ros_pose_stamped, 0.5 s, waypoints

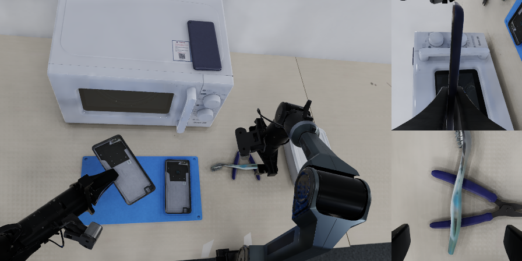R 280 -373 88, -6 0 -100, 100 2 -6, 88. L 197 18 197, 62 -76 -18, -9 16 -98, 6. Camera -5 -10 867, 41 -22 -88, -8 -98 21
right_pose: {position: {x: 0.2801, y: -0.3732, z: 0.0879}, orientation: {x: -0.698, y: -0.715, z: 0.021, w: 0.024}}
right_gripper: {position: 0.0883}
left_pose: {position: {x: 0.1974, y: 0.0180, z: 0.1966}, orientation: {x: -0.246, y: 0.727, z: -0.601, w: 0.223}}
left_gripper: {position: 0.0059}

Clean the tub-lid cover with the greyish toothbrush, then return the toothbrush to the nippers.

right_pose: {position: {x: 0.2762, y: -0.3708, z: 0.0459}, orientation: {x: -0.697, y: -0.717, z: 0.021, w: 0.024}}
right_gripper: {position: 0.0313}
left_pose: {position: {x: 0.1980, y: 0.0180, z: 0.1967}, orientation: {x: -0.245, y: 0.728, z: -0.600, w: 0.225}}
left_gripper: {position: 0.0000}
